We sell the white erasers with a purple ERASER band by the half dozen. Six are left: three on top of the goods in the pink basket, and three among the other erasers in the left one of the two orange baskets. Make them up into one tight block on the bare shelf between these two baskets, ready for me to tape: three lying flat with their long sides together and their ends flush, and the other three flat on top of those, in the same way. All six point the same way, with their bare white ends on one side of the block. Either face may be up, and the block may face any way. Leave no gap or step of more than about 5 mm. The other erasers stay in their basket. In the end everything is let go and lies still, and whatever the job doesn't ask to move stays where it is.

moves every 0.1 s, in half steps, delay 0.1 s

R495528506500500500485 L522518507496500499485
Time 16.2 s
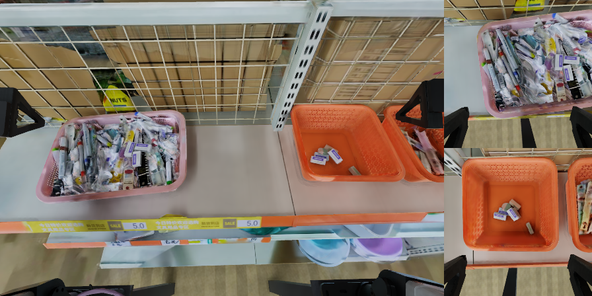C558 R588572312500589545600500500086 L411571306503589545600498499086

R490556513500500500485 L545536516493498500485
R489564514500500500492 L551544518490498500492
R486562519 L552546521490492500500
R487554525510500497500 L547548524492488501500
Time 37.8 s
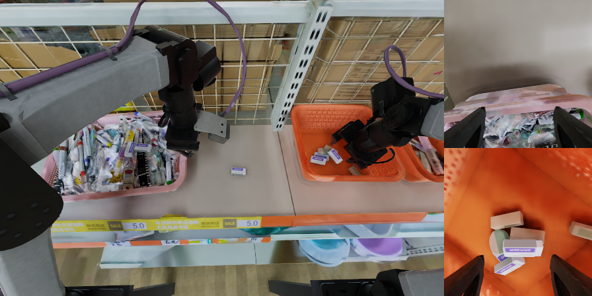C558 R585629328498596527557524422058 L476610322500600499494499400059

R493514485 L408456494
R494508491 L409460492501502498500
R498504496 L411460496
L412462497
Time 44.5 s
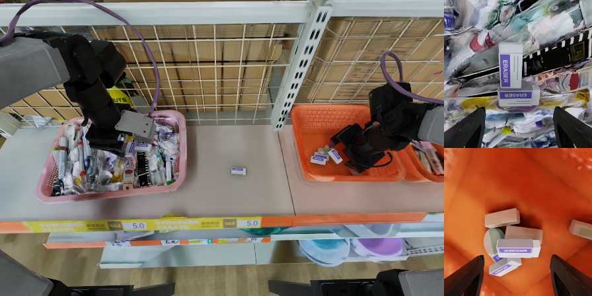C558 R584632327497596528558524422058 L438613323499600497494497400059

R490528500493498500500
R490526500494498501500
R490522503
R492520501
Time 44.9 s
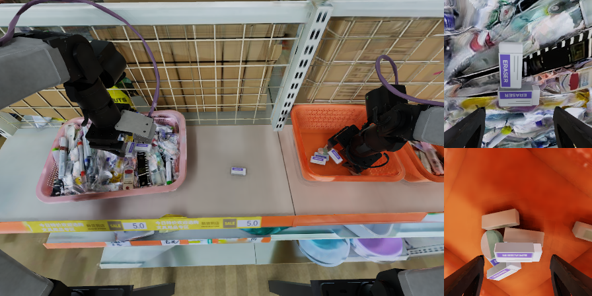C558 R584633327497596527558524422058 L438613323499600497494497400059

R491520498
R492518497
R492518497
R492518497
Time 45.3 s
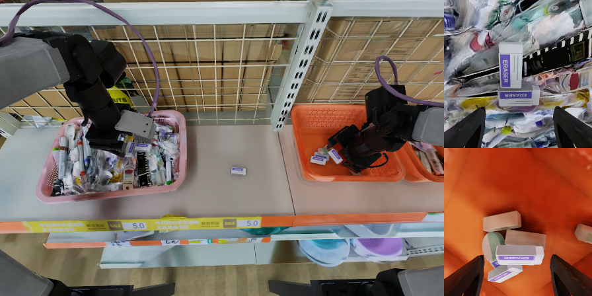C558 R584634328497596527558524422058 L438613323499600497494497400059

R492518497494500501500
R492518497494500501500
R492518497494500501500
R491518496494500501500
R491518496494498501500
R494514495
R497510498
R497510498
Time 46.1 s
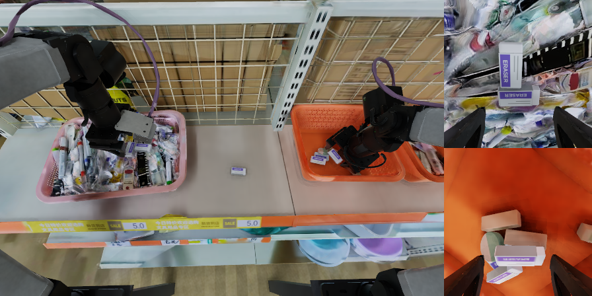C558 R583635327496597526558523422058 L438613323499600497495497400059

R497510498
R497510498
R497510498
R497510498
R497508498
R497504498
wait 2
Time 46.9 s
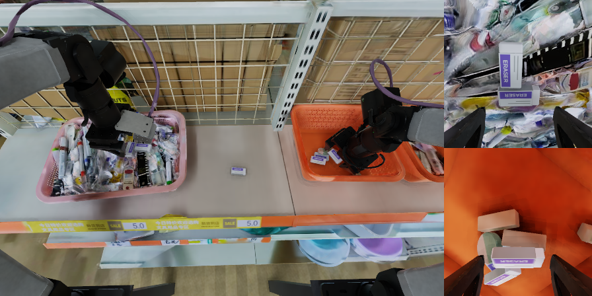C558 R583636327496597525558523422058 L438613323499600497495497400059

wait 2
R498500499498500499476
R500500500498500499476
R500500500500500500487
R502500501500502500493
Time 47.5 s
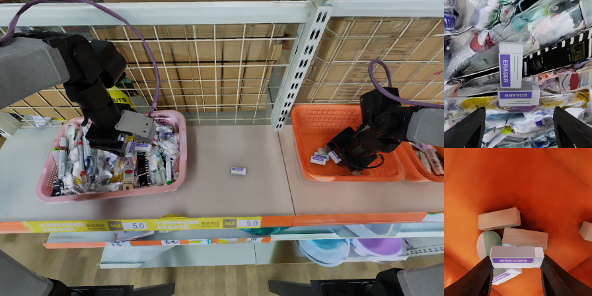C558 R583636327496597525559522422041 L438613323499600497495497400059

R502500501500502500493
R502498501500502500493
R502476504507502498490
R502452507514502498490
R498418506511494496490
R492386504505488494490
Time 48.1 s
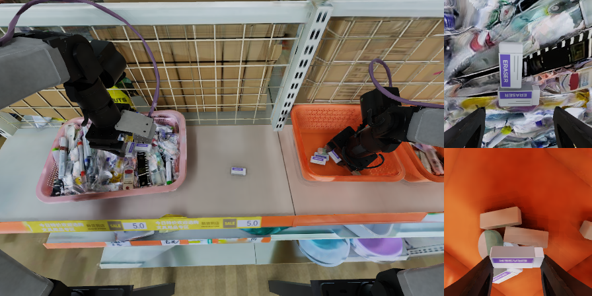C558 R582631327496596527559524423041 L438613323499600497495497400059

R480364500494478491490
R471352496488470489490
R447368474481466489490
R430388453475466487490
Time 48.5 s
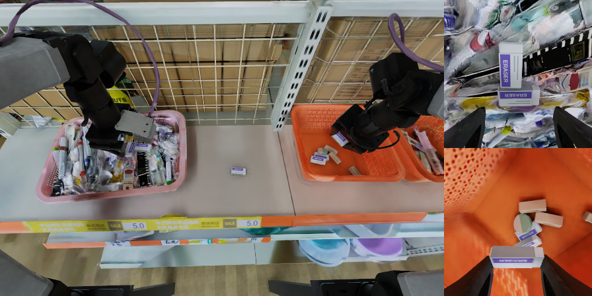C558 R574610331495597525571521433041 L438613323499600497495497400059

R421430442472468487490
R423462443474474488490
R434486448474478488490
R435500460477482488490
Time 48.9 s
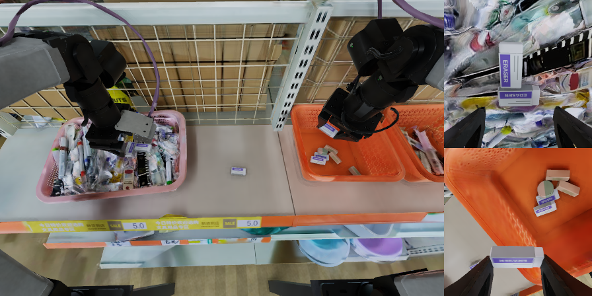C558 R559604324495599514583512445041 L438613323499600497495497400059

R434500468482484491490
R433500473486484492490
R432506474488484493490
R431512476488484493490
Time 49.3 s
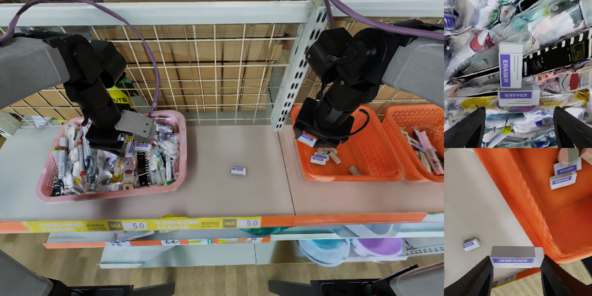C558 R545607320497600505589505455041 L438613323499600497495497400059

R432516477486484495490
R434522478488484496490
R435526477487482498490
R435528477488482499490
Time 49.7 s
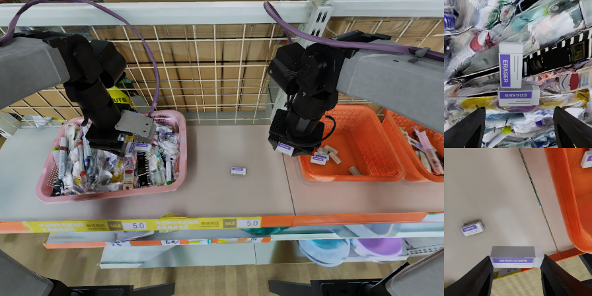C558 R534613315499600497594500466041 L438613323499600497495497400059

R433532480487482500490
R431536482489482502490
R432538484489482504490
R433544486489480504490
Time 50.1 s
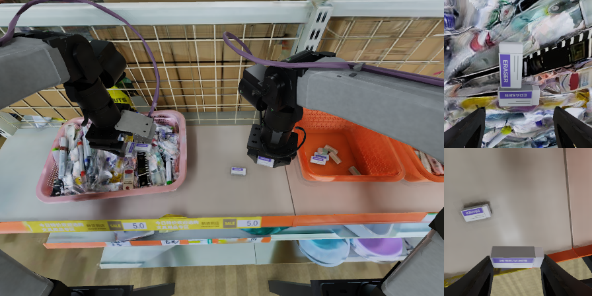C558 R524620311500599490597497475041 L438613323499600497495497400059

R441542489489482504490
R450538493492482504490
R462526497494486505490
R473520500496488505490
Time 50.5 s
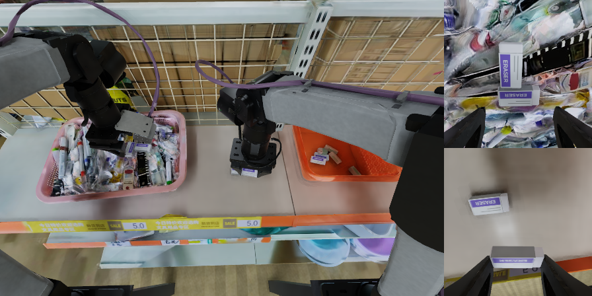C558 R516629309501599484599496485041 L438613323499600497495497400059

R479516505498492506490
R485516504499492504490
R486516502498494503490
R490516500497494500490
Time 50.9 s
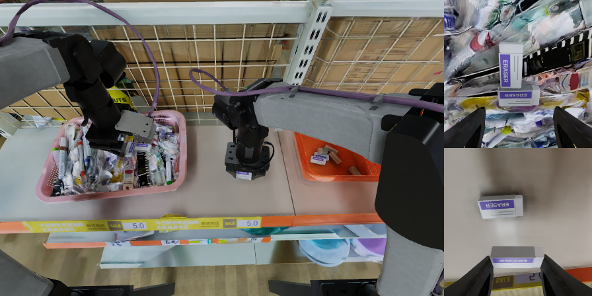C558 R514632309500599484599498487041 L438613323499600497495497400059

R492518497496494499490
R494516495497494500490
R495514496497494500490
R498512496
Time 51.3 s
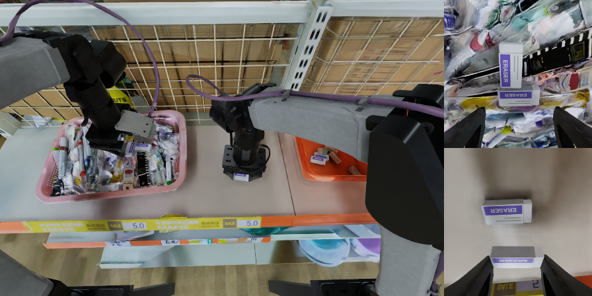C558 R512635309499599484599499489041 L438613323499600497495497400059

R502510494496496499490
R503508492494498498490
R503504492494498498490
R505504494
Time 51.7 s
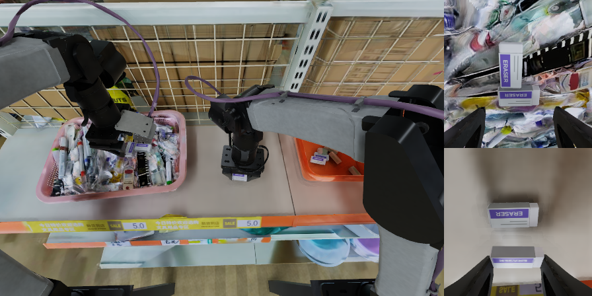C558 R512636309499599483599499490041 L438613323499600497495497400059

R505502494
R505500494
R505500494
R506500495
R506500495
R506500495
R506500495
R506500495
R505500494
R506500495
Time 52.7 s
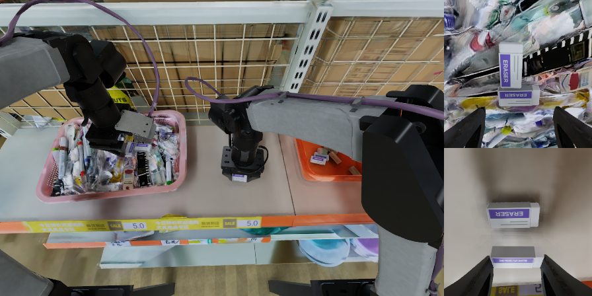C558 R512636309499598482600499490041 L438613323499600497495497400059

R505498496
R504498498
hold
hold
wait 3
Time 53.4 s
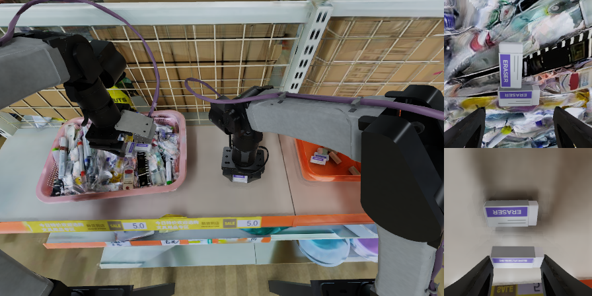C558 R512636308500598481600498491041 L438613323499600497495497400059

hold
hold
R498498503
R498498503
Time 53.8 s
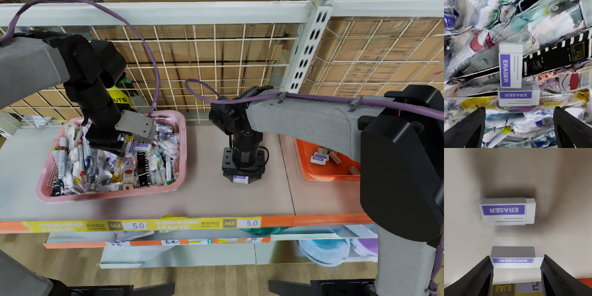C558 R512636308500598480600498491041 L438613323499600497495497400059

R498498503
R498496503
R498496503
R493502510502498501490
R489508519
R490518517
R494524511
R498516506 L500512500
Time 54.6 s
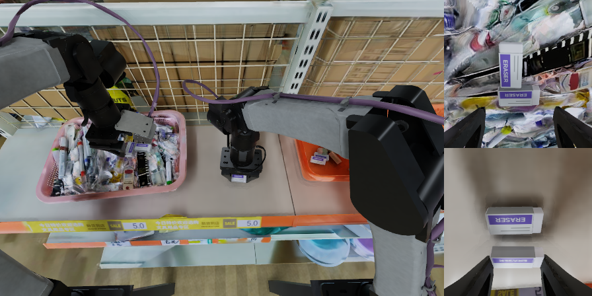C558 R511639309501598480600497492041 L438613323499600497495497400059

R498510506 L500520500
R499508504 L498526499500498500500
R500508503 L498530499
R500508503 L497530498
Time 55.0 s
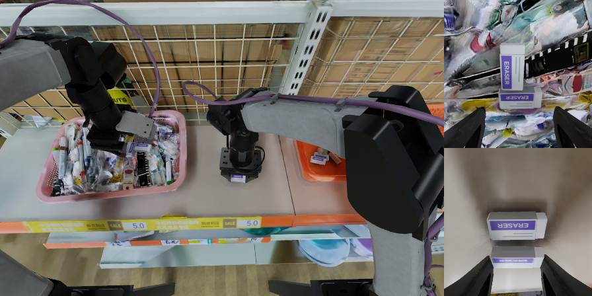C558 R511639310500598481600498492041 L438615323499600497495497400059

R500508503 L498524499
R501510508 L500528497
R502510514 L500528497
R501510516 L500526497
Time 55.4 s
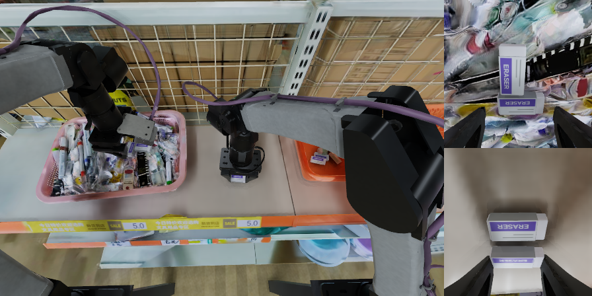C558 R511640310501598480600497492041 L438616323500600498495498400059

R498504516 L500522497
R497498515 L500520497
R496498512 L499518494
R497498510 L499518494
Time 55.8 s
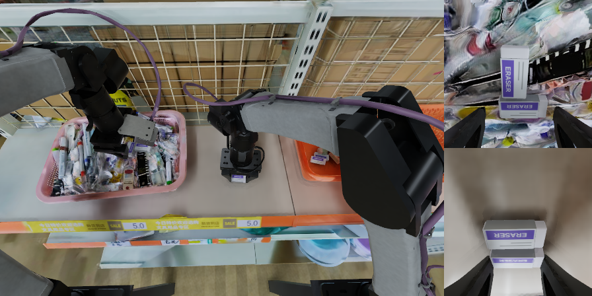C558 R511641310501598479600497492041 L438617323500600499495499400059

R497498510 L498518493
R497498510 L498518493
R497498510 L498518493
R497498510 L500518493
R497498510 L500518493
R497498510 L499516494
R498498506 L500514497
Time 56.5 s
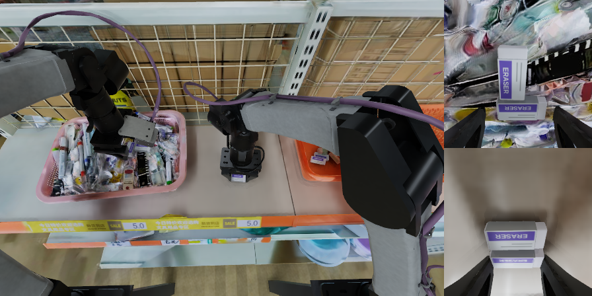C558 R511641311500598480600498492041 L437618323500600499495499400059

L501514496
L499514494
L499514494
L499512494
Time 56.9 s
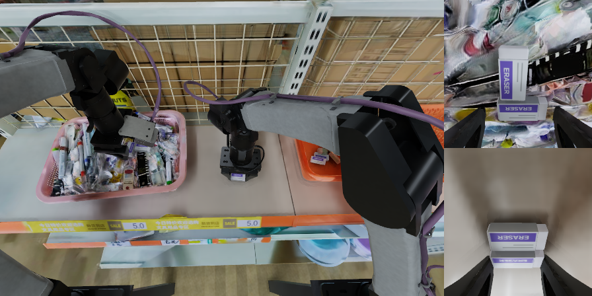C558 R511640311500598481600498492041 L437618323500600499495499400059

L501512496
L501512496
L501512496
L501512496
L501512496
L500510497
L500510497
L501508498
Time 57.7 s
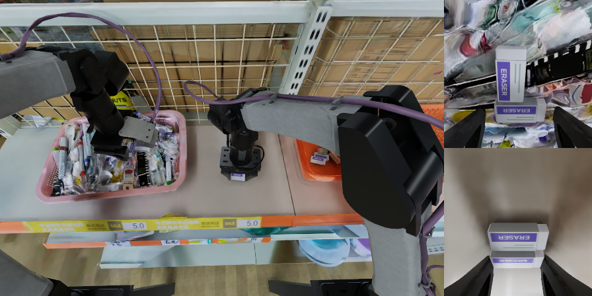C558 R511640312500598481600499492041 L437618323500600498496498400059

L501508498
L501506498
L501506498
L501506498
L501506498
L500506500
L501506498
L501506498
L501506498
R500500500500498500521 L501506498498500499475
R500500500500498500521 L501506498498500499475
R500500500500500500515 L500506500498500499486
L500506500498500499494
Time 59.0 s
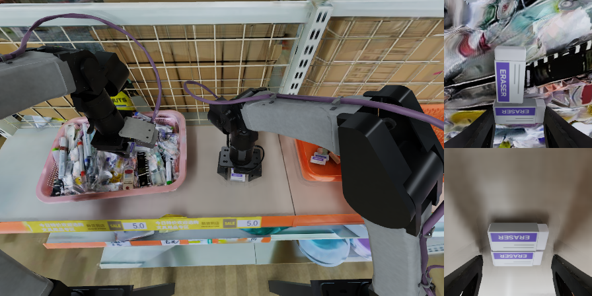C558 R511640312500598481600499492061 L437619323500600498496498400041

L500506500498500499494
L500506500498500499494
R498472503506500505500 L501482498506500499504
R494444508511500508500 L500456497512500497500
R498420509511500508500 L514432495511488498500
R504402511510500507500 L528410493510476497500
R526404512510502503500 L553418489505464496500
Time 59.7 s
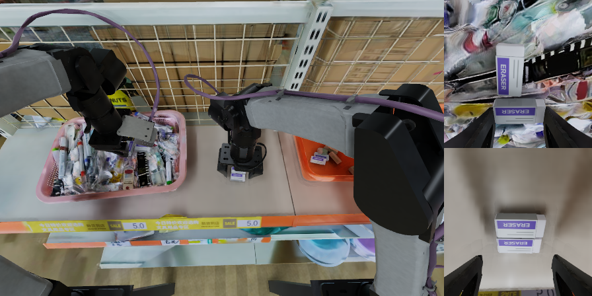C558 R511632312496599485600502492061 L439612323500600501502501400041

R545408516511502498500 L572434483502458497500
R548430513510502497500 L559458477500464497500
R558436516511502496500 L559468477500460497500
R563442516512502494500 L564474480501456498500
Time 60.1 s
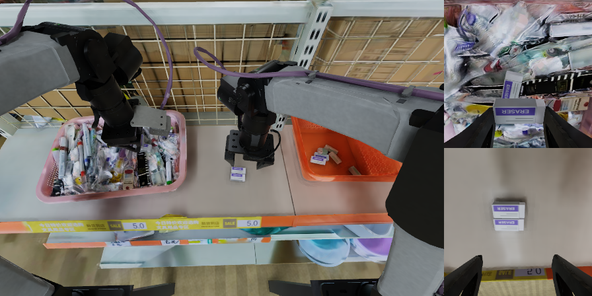C558 R516623314496599489599503490061 L449608320501600501516501401041

R558450513511502496500 L556476489501460498500
R568450513512502494500 L567478490501460498500
R573452512512502494500 L568486488498456499500
R563460512510500493500 L556492492498460499500
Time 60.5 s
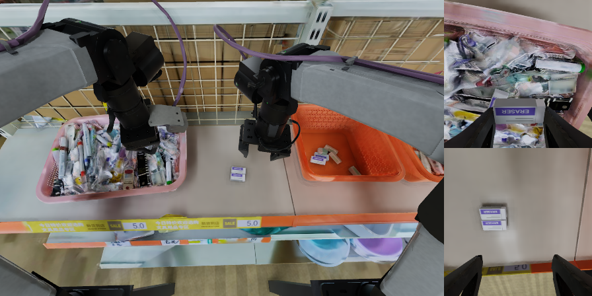C558 R525616317496600494599503487061 L459606318501600501534501406041

R569458514510500493500 L563494489500458500500
R571458515512500494500 L567492487500456500500
R562464511509500494500 L558490493501462498500
R572462513512500494500 L564494490501460498500
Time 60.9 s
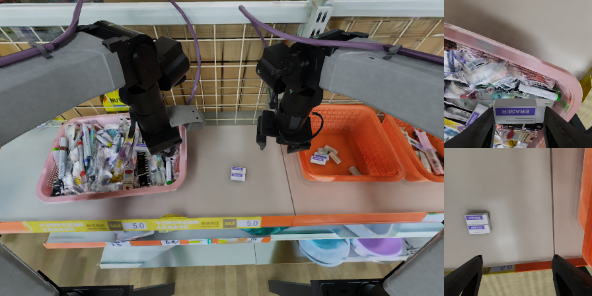C558 R536610320498600500599502485061 L471607316501600501551500414041

R577464514512500494500 L567498487500456500500
R566472509510500493500 L559498491500460500500
R575474513512500494500 L564506488500458500500
R578480513514500495500 L565510486498456499500
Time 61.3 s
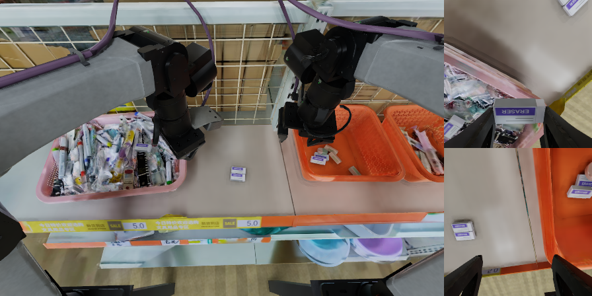C558 R546606322500600504598501482061 L480608313501600500564500423041

R566484512512498494500 L554508490500462500500
R571492518516500495500 L560514490501460498500
R572500523518498496500 L565518486501456498500
R560504520515498496500 L558514493501462498500
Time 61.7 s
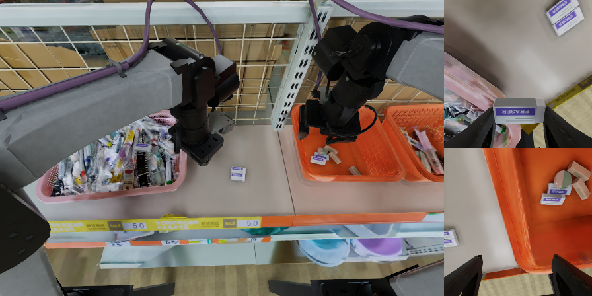C558 R557607322502600507598500481061 L488612311499600498578499437041

R559518524518500496500 L564522495502460497500
R554534528521498495500 L566530494504456495500
R543532522518498496500 L555524496504462495500
R536540529521500495500 L561532495504460495500
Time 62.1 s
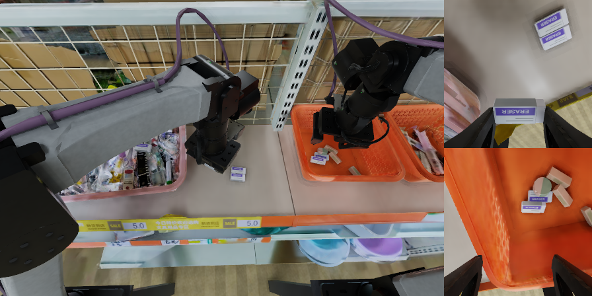C558 R567614322503599509598499479061 L497618308499600497589500454041

R529548534525500496500 L566534494504458495500
R522542531522500497500 L558528498505464496500
R519540531522502497500 L557534497505462496500
R514532538524502498500 L548536498504464495500
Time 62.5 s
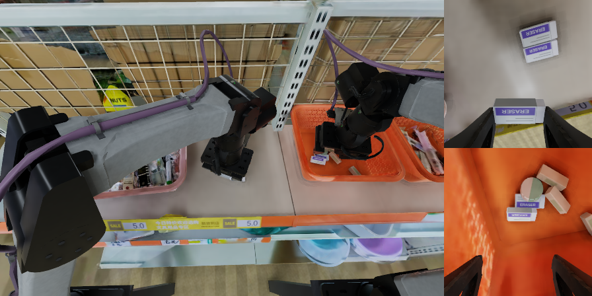C558 R570622322504599513598499478061 L503624306499600497595500468041

R512534534524502498500 L547536500504464495500
R510520530520502497500 L538526503504474495500
R509512532517500497500 L530522503505480496500
R507508530517500497500 L526518505505484496500
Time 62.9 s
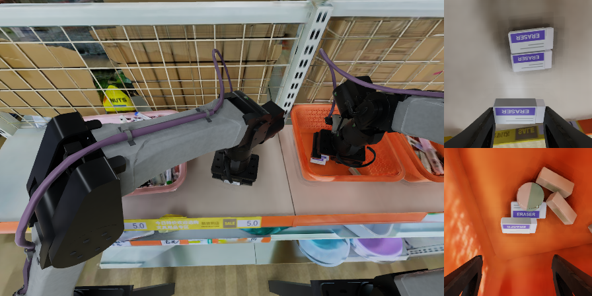C558 R571628324504598519597500478061 L508630305500600497599500483041

R509512524514502498500 L522520504505488496500
R510514517510502497500 L518524503503490500500
R509510519510502497500 L513526500500492500500
R509510519507502498500 L511526498500494500500
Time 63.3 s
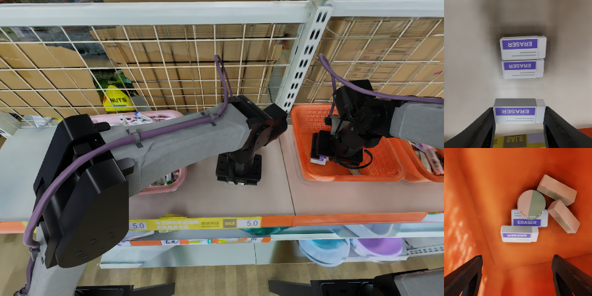C558 R571630324505598522597500477061 L510632306501600498599499488041

R509514514507502498500 L510524497500494500500
R509518514 L511524496
R509518512 L508520496
R506512512 L506516495
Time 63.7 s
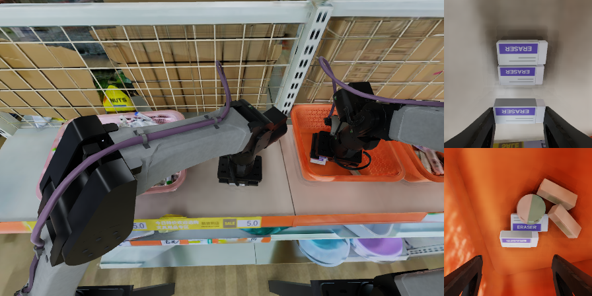C558 R572632325505597523597501477061 L510634306502600498600498491041

R506508512 L504512495
R507506510 L504508495
R507506508 L504508495
R507508508 L504508495
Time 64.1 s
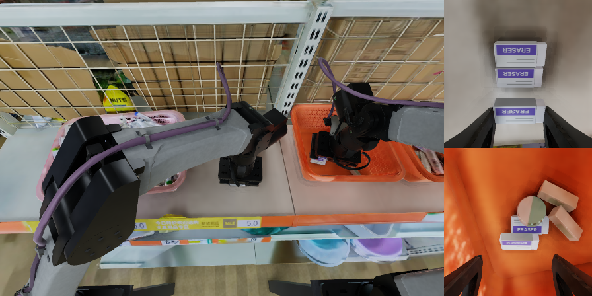C558 R572632325505597524597501477061 L511635306502600498600498491041

R507506508 L504508495
R507506508 L502508494
R507506508 L504508495
R507506508 L504508495
R507506508 L504508495
R507506508 L504508495
R504506505 L504508495
R502502504 L502506497
hold
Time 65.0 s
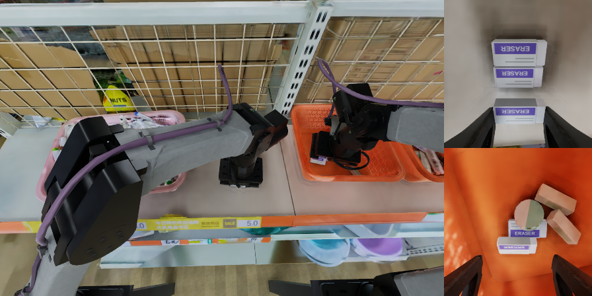C558 R573632326506597524597500477061 L511636305501600498600499491041

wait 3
R500506503
R500512503500498497500
R499516502
R500518500
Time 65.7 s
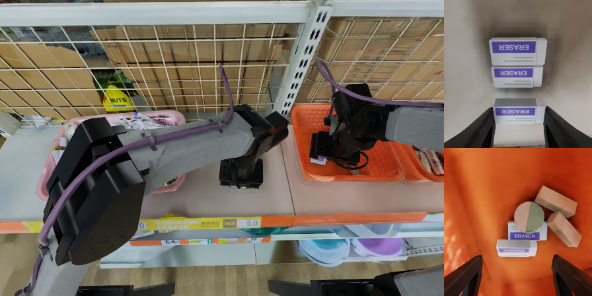C558 R573634326506597524597499477061 L511636305501600498600499491041

R498516499500498497500 L499508502
R497514500 L498516503502502501490
R496512502 L496522502502504501504
R499508502 L493522500
